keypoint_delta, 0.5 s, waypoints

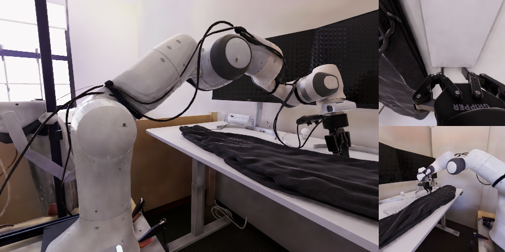R 557 236 634, 15 96 -24, 85 0 52, 58. Camera 249, 0 18 98, 100 -1 0

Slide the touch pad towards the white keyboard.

R473406497508499484513500518
